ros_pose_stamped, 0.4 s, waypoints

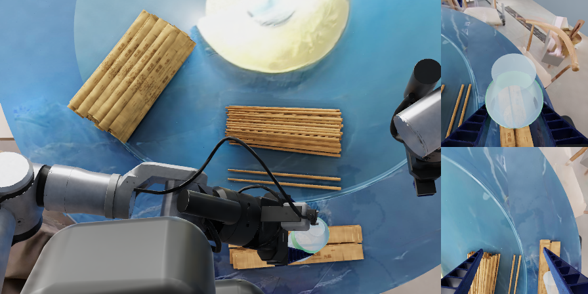R 272 -475 175, 0 -26 -96, -100 2 0, 91. L 152 -276 128, -20 -81 -55, -98 17 9, 61. Camera 96 -105 1084, 24 -2 -97, -9 -100 0
right_pose: {position: {x: 0.2723, y: -0.4746, z: 0.1755}, orientation: {x: 0.694, y: -0.707, z: 0.093, w: 0.094}}
right_gripper: {position: 0.0909}
left_pose: {position: {x: 0.1517, y: -0.2755, z: 0.1283}, orientation: {x: 0.582, y: -0.659, z: 0.273, w: 0.390}}
left_gripper: {position: 0.0609}

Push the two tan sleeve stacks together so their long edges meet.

right_pose: {position: {x: 0.2723, y: -0.4746, z: 0.1754}, orientation: {x: 0.694, y: -0.708, z: 0.093, w: 0.094}}
right_gripper: {position: 0.0919}
left_pose: {position: {x: 0.1511, y: -0.2753, z: 0.1175}, orientation: {x: 0.582, y: -0.659, z: 0.271, w: 0.392}}
left_gripper: {position: 0.0450}
